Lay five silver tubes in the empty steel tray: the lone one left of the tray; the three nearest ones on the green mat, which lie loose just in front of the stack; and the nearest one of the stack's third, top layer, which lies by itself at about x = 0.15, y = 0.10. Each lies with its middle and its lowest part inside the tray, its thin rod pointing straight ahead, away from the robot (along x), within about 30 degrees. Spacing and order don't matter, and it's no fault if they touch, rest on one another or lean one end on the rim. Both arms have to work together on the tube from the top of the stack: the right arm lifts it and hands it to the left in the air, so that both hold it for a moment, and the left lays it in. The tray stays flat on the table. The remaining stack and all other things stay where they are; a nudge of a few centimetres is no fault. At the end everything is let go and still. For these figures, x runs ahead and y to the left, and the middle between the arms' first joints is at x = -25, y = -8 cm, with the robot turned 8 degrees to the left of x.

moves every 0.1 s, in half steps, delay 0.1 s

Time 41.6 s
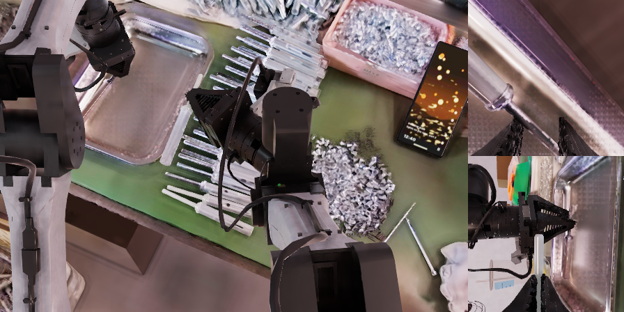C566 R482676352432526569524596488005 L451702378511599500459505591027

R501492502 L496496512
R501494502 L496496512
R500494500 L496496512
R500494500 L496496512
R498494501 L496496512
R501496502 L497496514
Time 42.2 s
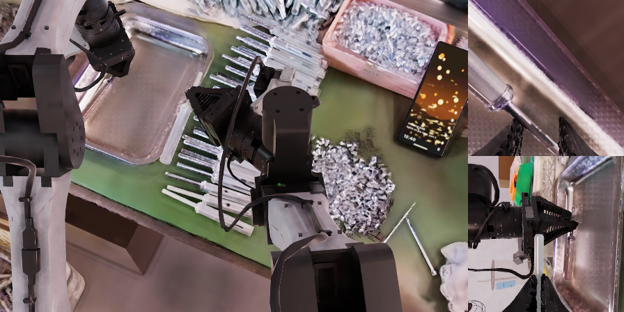C566 R482675352432525569524596489005 L451702378511599500459505591027

L499496513
L500498511
L498498507
L498498507
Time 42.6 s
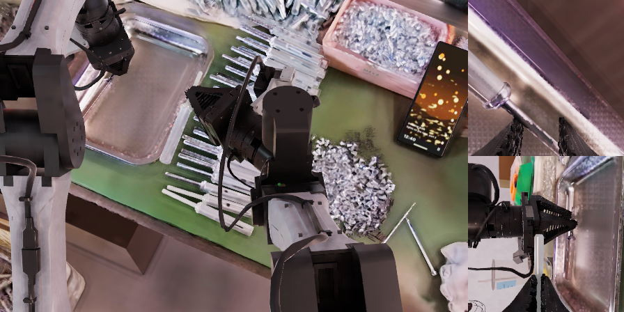C566 R482675352432525569524596489005 L451702379510599501459504591027

L500470504
L501442502502500499500
L500404494506500500500
L500382477508500499500
L502350471518518496500
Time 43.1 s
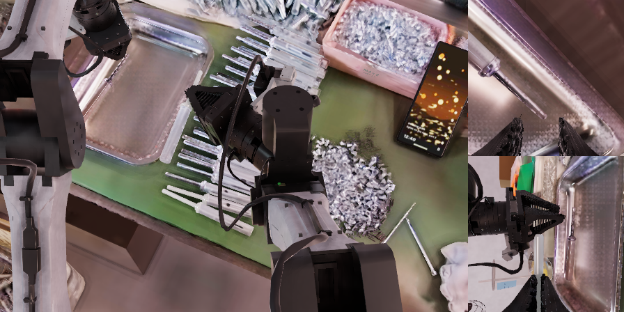C566 R482675352432525569524596489005 L451695381510599505459499591027

L506298483535538491500
L513304478539566490532
L519338465535586491532
L533392441522600496517
